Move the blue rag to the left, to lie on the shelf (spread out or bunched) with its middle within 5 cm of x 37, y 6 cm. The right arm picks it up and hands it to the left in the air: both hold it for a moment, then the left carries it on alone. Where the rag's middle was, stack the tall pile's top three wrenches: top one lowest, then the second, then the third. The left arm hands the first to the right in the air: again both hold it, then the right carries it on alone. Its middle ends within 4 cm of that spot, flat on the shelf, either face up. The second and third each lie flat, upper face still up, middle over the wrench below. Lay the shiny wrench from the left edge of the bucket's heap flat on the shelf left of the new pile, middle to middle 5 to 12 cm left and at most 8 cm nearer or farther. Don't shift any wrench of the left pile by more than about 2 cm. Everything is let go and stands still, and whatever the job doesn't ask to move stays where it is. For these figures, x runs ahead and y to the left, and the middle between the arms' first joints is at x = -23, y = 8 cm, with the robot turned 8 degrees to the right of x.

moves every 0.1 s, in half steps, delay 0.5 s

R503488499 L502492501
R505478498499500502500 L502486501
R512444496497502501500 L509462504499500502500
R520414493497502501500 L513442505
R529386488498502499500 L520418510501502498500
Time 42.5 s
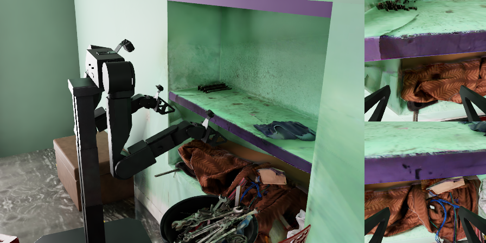C519 R545667670585536538540502408100e442678615 L487664767587535535538501407099e374676734

R533378481498502499500 L517414511
R546384475496502500500 L523410518501500496500
R557398469494500504500 L528418517501500498500
R563426465495500507500 L531434519500502500500
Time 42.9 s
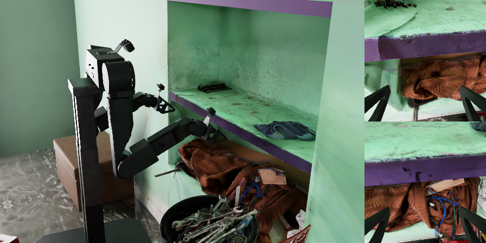C519 R546663670583542537540501408100e446678616 L487661767585538535537501407099e378676735

R565452461494502509500 L533448519
R563478465494502515500 L531460521
R566480464493500517500e574448460 L532474521497500503500
R568474462492500514500e577438453 L538478524
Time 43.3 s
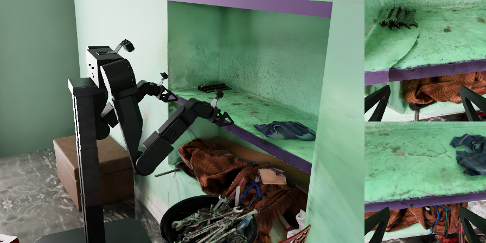C519 R552643667581547535540500408100e465674618 L491647770584541534537501407099e391677742

R569474456489502513500 L541476527499500504500
R540494479496502511500 L526492517
R543500478497502514500 L530494516499500504500
R551500468493502519500e545440456 L536498518497502507500
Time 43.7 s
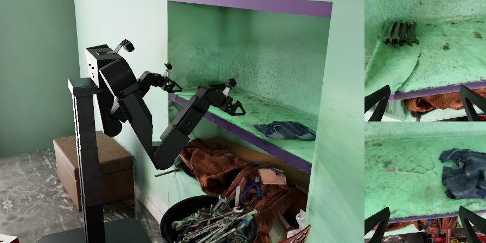C519 R563632661577553535541501409100e482666615 L497637773585541534536501407099e404676750

R570488454492506520500e559420444 L548490525498502506500e542474547
R569488444486510518500 L551490524498502506500e540470550
R566506453490510524500 L550504522498504510500
R558516463492508525500e539432472 L548506519496504509500
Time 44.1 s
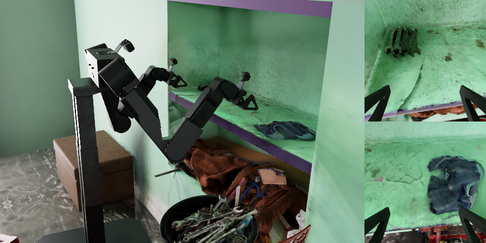C519 R573626655574559533541500409100e495655608 L503632777584542534537501407099e414673756

R541512467493508517500e525442463 L532506512497504507500
R535508460490508513500 L525508512497502507500
R531512476494504515500 L523508511497502507500
R532510478497506514500 L526504510498502506500e512480529
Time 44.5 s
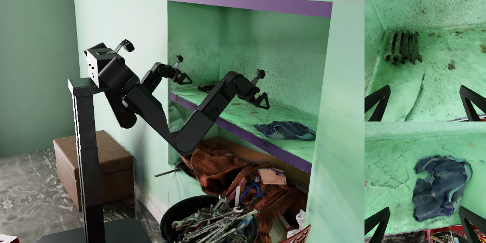C519 R585622647567569527538500407100e503643601 L511629781583545533537500407099e421669762

R525510480497506512500e514452475 L522504509e507480531
R519510479497504512500e511450468 L516508508502502505500
R517506468491506507500 L514506503
R516506481498506506495 L514504501499502504500
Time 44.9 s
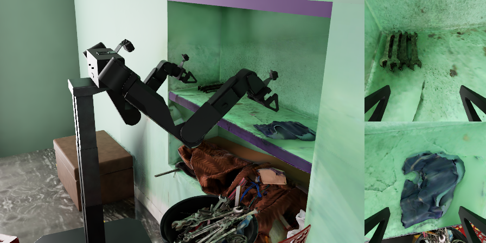C519 R593623642561577522534499406100e508632597 L517629784582549531536500407099e426666765

R514510491497504507495 L514504503
R515510489497504507500e509460482 L514504503e503486520
R514506491500502506500e509454478 L514508503499502504500e499484523
R510506474491504505500 L509506506
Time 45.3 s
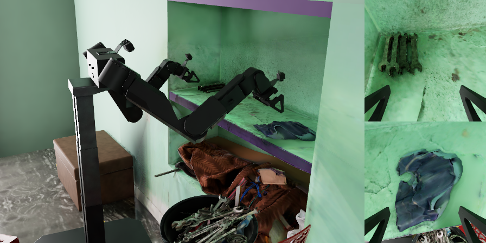C519 R597623639556581519533500406100e512625594 L520629786581550530535500406099e428663769

R507506481497506503500 L506504502
R502508494 L503506497
R501508498 L503508497
R501508498 L503506497
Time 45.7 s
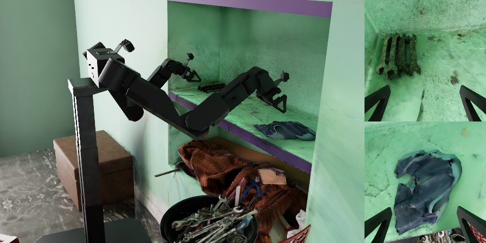C519 R599623639553582519532501405094e513621593 L522628786581551530534500406099e429662771

R501508498 L503506499
R501506498
R501506498
hold
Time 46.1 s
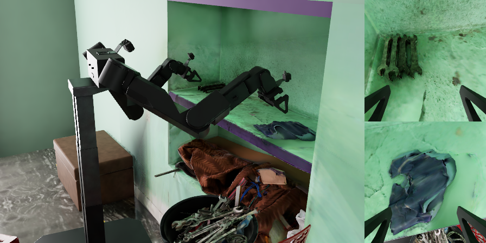C519 R600623637553583517531500405094e513617591 L523628787580551530534501406099e429661772

hold
hold
hold
R504504501500504500500 L501498498500502500500
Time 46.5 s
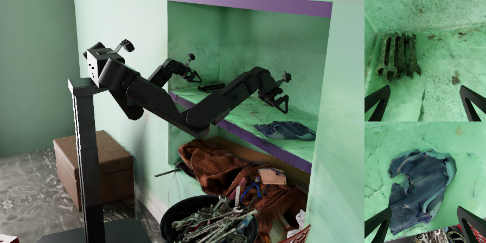C519 R600624636553583517530500405094e513617591 L523629786580552529534500406099e429661772

R509508504502510501500 L504496495503504499500
R518520509500520500500 L506492490507508494500
R524528522500526500500e519488529 L511488483509512493500
R525532534501526503500e524484537 L511488478510516491500e486492520
R528526522497528501500 L511486472511518489500e483492521
R530530522500530500494 L507488477516516491500
R526538527501528503494 L512486468513518488500
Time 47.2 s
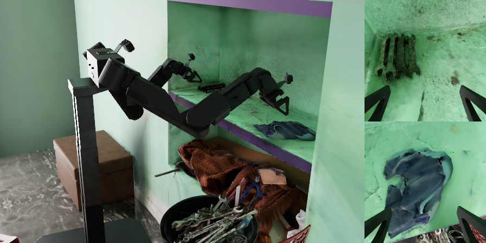C519 R602625634554583512523500403094e514617592 L524629786581551528532501405099e429660773

R521540523501518503500 L511486468511518489500
R517538517500512500500e511494528 L508488469513518490500
R510540506500506500500e505498515 L509488471513518490500
R508540507 L509490471513518490500
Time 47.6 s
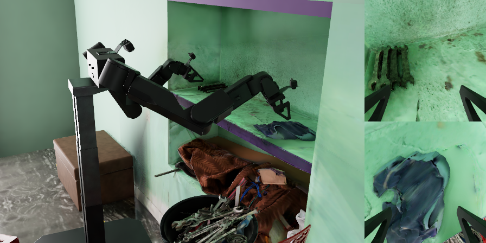C519 R607631637555583500500500400093e517616599 L527626782588543523522507403099e427659776

R506544507 L510488474513516490500
R499550513 L509492478509516493500
R496546511502500505500 L508498484506510496500
R493550508502500507500 L507496492506506496500
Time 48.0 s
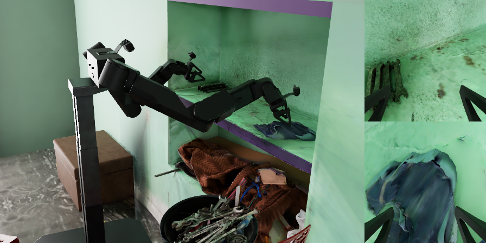C519 R611639640555583493487500401088e520616607 L530622776593533514510514402099e426658778

R491556507501500509500 L506494490506506496500
R487560506501500509500 L505496493505504498500
R487562506500500511500 L504496495503504497500
R485566505500498511500 L504494495503504497500
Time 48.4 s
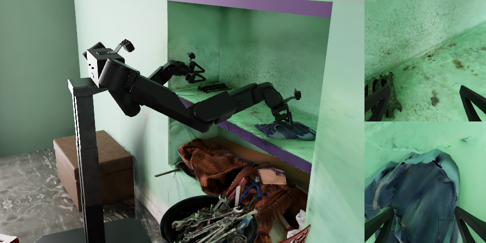C519 R614642640558581492486500401088e520617609 L532620771597526505500521402099e426657780

R484562502500500511500
R482566502499500513500 L503496497503502499500
R482570502497500512500 L502496494503504497500
R480574501499500514500 L501496496
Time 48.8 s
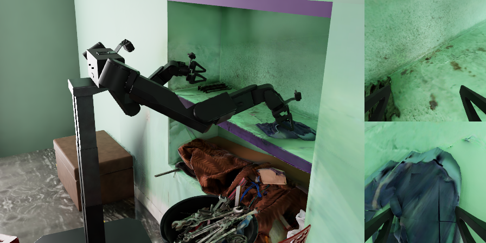C519 R615644641559580493486501401088e520618609 L533619769597523502496524403099e426656780

R478574500499500514500
R478572500499500514500
R478572500498500516460
R478572500498500516460
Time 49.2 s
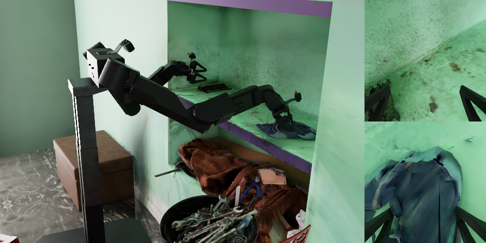C519 R615644641560580494487502401088e520619609 L534618768598521500495526403099e426656781

R475578499497502518460
R475580499497502518460
R477574498496500516460
R477574498496500516460
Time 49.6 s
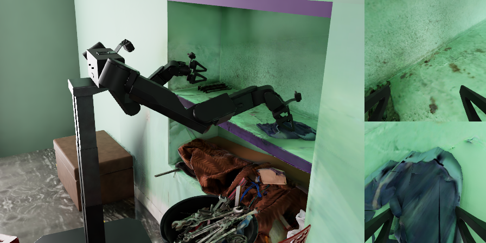C519 R616644641561579494487502401082e520619610 L534618768598521500494526404099e426656781

R475572497498502516460
R477572498498502516490
R477572498496500516490
R477572498496500516490
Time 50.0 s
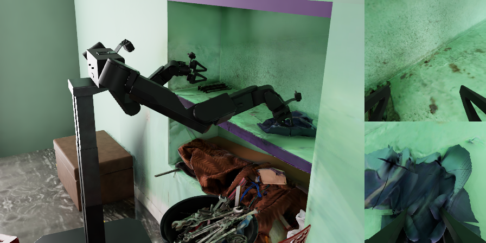C519 R616644642561579494487503401042e520619610 L534618768598521500494527404099e426656781

R477572498496502516490
R477572498498502516490
R477572498496500516490
R477572498496500516490
R477572498498500516490
R477572498496500516490
R477572498496502516490
R477560498497498514490 L504498495503504499500
R477548498497494514490 L506496491506506496500
R477518498498488510490 L507492488507510494500
R481488499500484506490 L508492484509512493500
R486486497499488502490 L508494490507508494500
R496460499499488497490 L509494488509508495500
R498436506500482494490 L511492483509512493500
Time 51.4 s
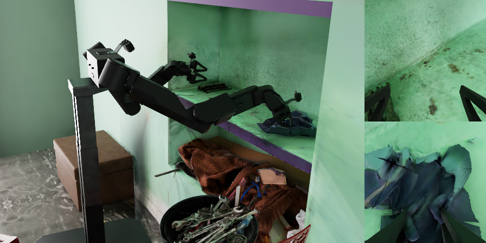C519 R616645642560580495488502401042e520619609 L534617767598520498493528404099e426655781

R500414504504482491490 L514490482512514492500
R502398507505482487490 L513490484513514490500
R498398510503480486490 L514492486512512492500
R495408513504482489490 L514494486511512494500
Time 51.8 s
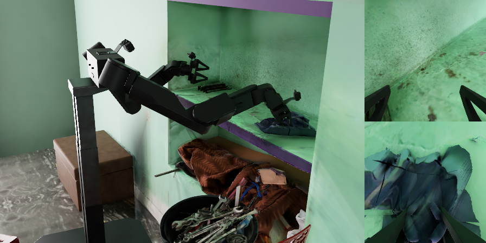C519 R613643641557582499496501400042e519618606 L536615763599515491487533407099e427654783

R486414518504484489490 L515490482512514492500
R476414527504482489490 L515490484514514491500
R474424533504482489490e500468478 L513494488512510492500
R468428537504484489490e500468478 L511494487511510494500
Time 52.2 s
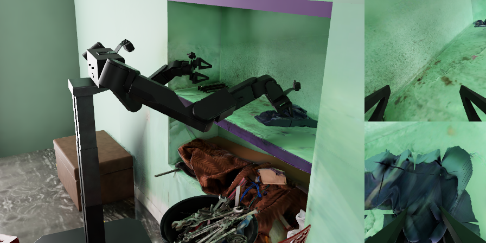C519 R612632642559581506508501400042e519614602 L538612758598508480479541411099e429651785

R460432536498486488490 L512494481512514492500
R455438549500484489490 L515490482513512490500
R452440556502482490490 L516492487512512492500
R452438556502482490490 L514494482511514494500
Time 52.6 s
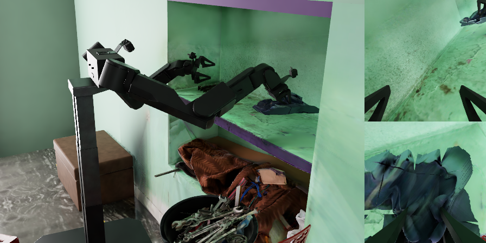C519 R609619646560579515519503402042e519610599 L541610754595503470473550418099e431648787

R450436556502482490490e504462491 L515494484512512492500
R449436557502482490490e504454489 L515492484512512492500
R452436546497484486490 L515494484512512492500
R453440544502484490490 L515490482512512492500
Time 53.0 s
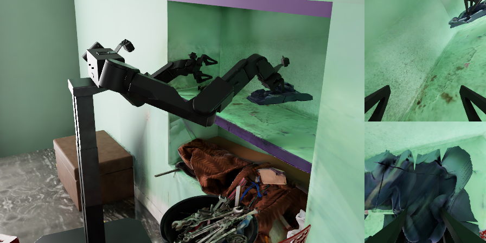C519 R603610652562576519527503404042e519606597 L543607749592499460468559425099e434644788

R448448550501482492490 L514492482509512493500
R448442557504482491490e504454500 L515492478510514491500
R445442562504482491490e504446500 L515494478512514492500
R446440550496484488490 L518492477512514492500
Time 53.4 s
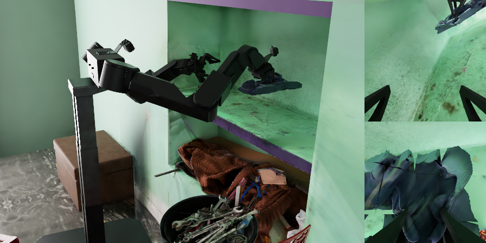C519 R594600662562574526536503407042e520601597 L545605744587496450465567434099e438640790

R450444540500484489490 L517488474510514491500
R449452547501484492490 L517492474509514493500
R461466540502486494490e500456500 L513498479506510496500
R464468542502486494490e498450499 L511498483504506495500
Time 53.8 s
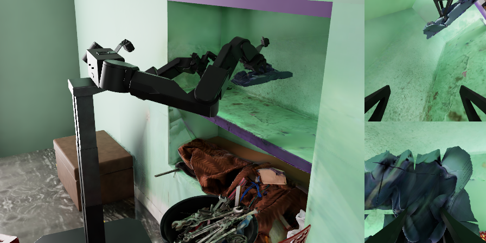C519 R586592671561572534545504411042e521596597 L547602741581494441464574443099e442635791

R470468522497492492490 L509498482504506495500
R474470516500494494490 L508498480506508496500
R474476518500492494490 L507494483506506496500
R475480520500492494490e494458493 L507496488503504497500
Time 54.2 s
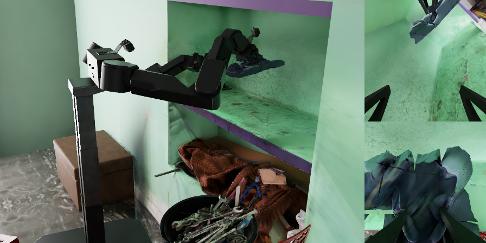C519 R578584678561570538551503414042e522589598 L550600737574494433463580453099e447630792

R477480521500492496490e491450490 L505500487
R480478507497494492490 L506502485503504499500
R486482503 L504498484503506497500
R482490508e492472493 L507496488
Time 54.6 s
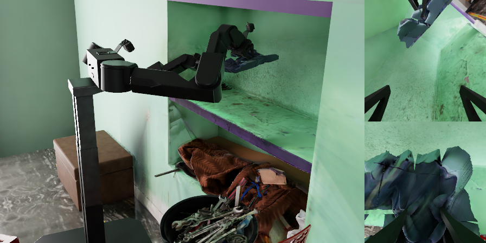C519 R574580682560568541555502416042e522583599 L551599735571494430464583457099e449627791

R480488512499494497490e492466493 L507498488501504498500
R484482502496496494490 L503502486
R489488500 L504502491
R491496501 L501502492
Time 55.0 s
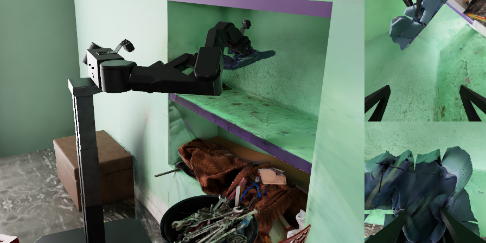C519 R572577685560567543557501418042e521576599 L551599734569494428464584459099e450626791

R491496501 L501502492
R491496501 L501502492
R494496500 L501502492
R496496499 L500502494
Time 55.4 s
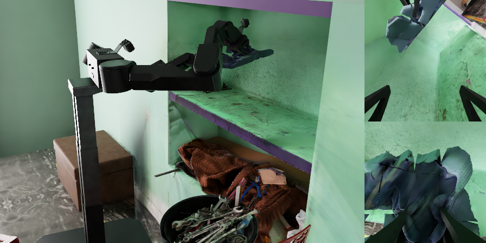C519 R570576687560567543558500419042e520573599 L552598733568494426464585461099e451625791

R498496499 L501502498
hold
hold
hold
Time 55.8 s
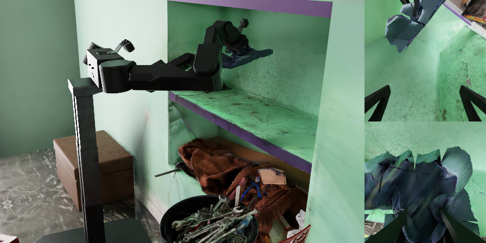C519 R570576687560567544559500419042e520573599 L552598733567494426464585461099e451625791

hold
L501494496504500500500
L502486494510500497500
L505464487517504494500
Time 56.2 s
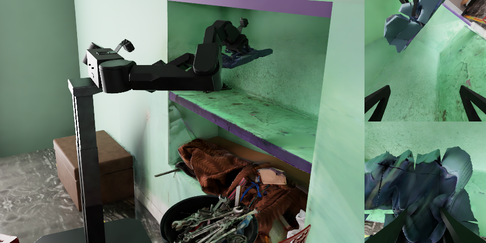C519 R569575687560567544559500419042e520573598 L552598732567494426464585461099e452625791

L508446484524506492500
L512428481530506490500
L515426478534506490500
L516426476536508491500
L514428475535508492500
L517430479535506492500
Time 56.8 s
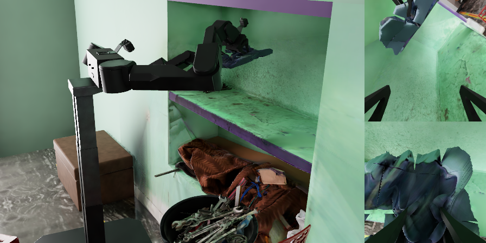C519 R569575687560567544559500419042e520573598 L553596731566501425465589470099e454620791

L517432479535506492500
L522446472528504494500
L526458467524504494500
L531486460516504498500
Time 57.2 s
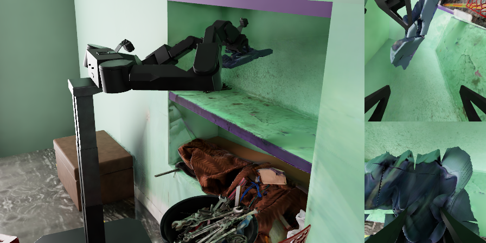C519 R569575687560567544559500419042e520573598 L555583726562516423470595495099e461602791

L538504459509500499500
L541516456
L538520457
L524512473
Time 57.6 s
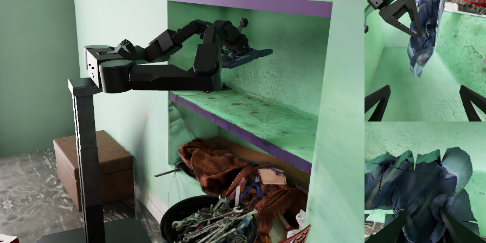C519 R569575687560567544559500419042e520573598 L559571721560530426475595519099e467583787

L521510480
L524510484
L521512485
L513508484
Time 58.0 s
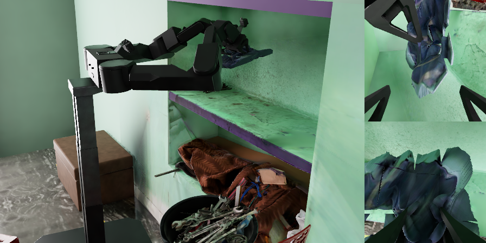C519 R569575687560567544559500419042e520573598 L566572711560534427476594525099e473578779

L510506491
L507504498499498502460
L503502499499500502460
L502500501500500500460
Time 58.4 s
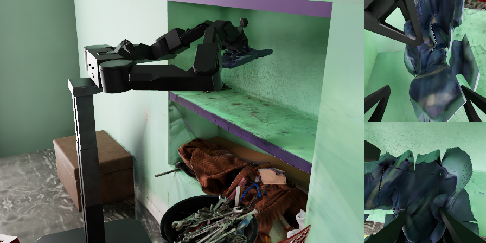C519 R569575687560567544559500419042e520573598 L570574707560534427476594525099e476578774

L502500501500500500460
L502498501500500500460
L502498501500500500469
L500496500498500499485
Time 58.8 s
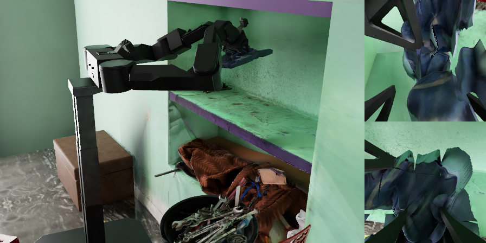C519 R569575687560567544559500419042e520573598 L572575705560534427476594525074e477577772

R499506504500498500467 L499490497499500497488
R499504504500498500487 L497492497499502497488
R497504503 L497494497498502499489
R499504502
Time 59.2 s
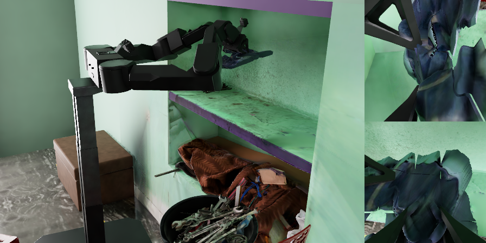C519 R569575687560567544559500419038e520572598 L572576705560535428475594525014e477577772

hold
L494496504
L492494510
L489492511
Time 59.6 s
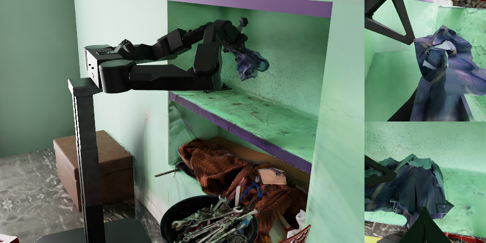C519 R569575687560566544559499420000e520572598 L572576705560535428475594525012e478577772

L488490515
L486490518
L486488520
L490490515
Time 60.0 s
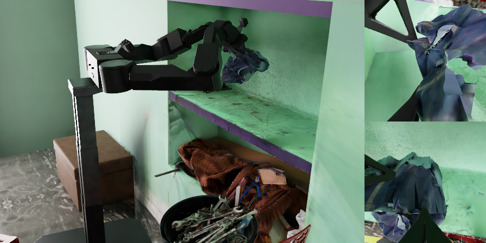C519 R569575687560567544559500420000e520572598 L572576705560535428475594525012e477577772

L494494510
L497496507
L497496507
L499498508
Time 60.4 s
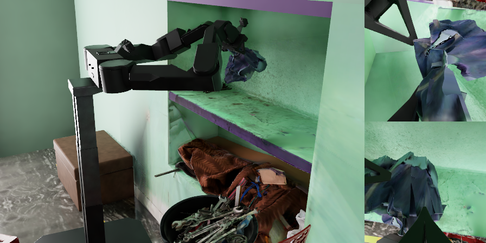C519 R569575687560567544560500420000e520573598 L570575706559535427475594525012e477577773

L499498504
hold
hold
hold
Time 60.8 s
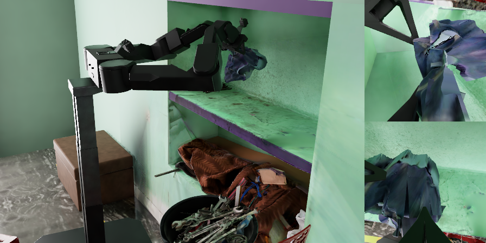C519 R569575687560567544560500420000e520573598 L570574707559534427476594525012e476577774

hold
hold
hold
hold
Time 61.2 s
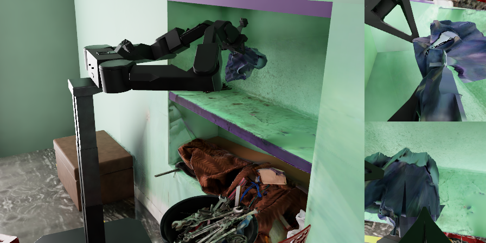C519 R569575687560567544560500420000e520573598 L569574708560534427476594524012e476577775

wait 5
R500500500500500500540
R500500500500500500540
R500500500500500500540
R500500500500500500530 L500500496
R500500500500500500517 L500500496
R500500500500500500507
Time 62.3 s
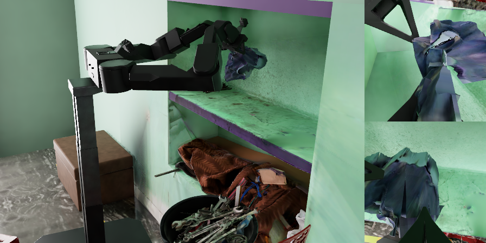C519 R569575687560567544560500420005e520573598 L569574708560534427476594524012e475577775

L500500496
hold
hold
hold
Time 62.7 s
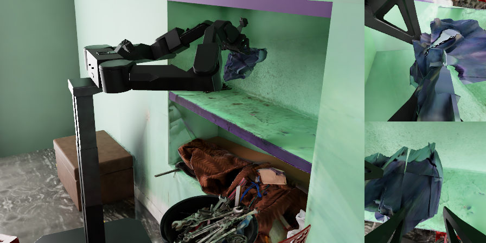C519 R569575687560566544560500420056e520573598 L570574709560535428475594525012e475577775

hold
R493494495
R487486490
R475476482 L499502504502496501490
